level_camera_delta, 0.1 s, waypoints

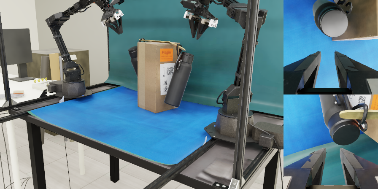R 239 68 1282, -23 96 13, -64 -25 72, 18. L -112 54 1490, 54 83 12, 56 -25 -79, 17. Camera 438, 0 25 97, 100 0 0

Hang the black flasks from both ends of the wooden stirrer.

done
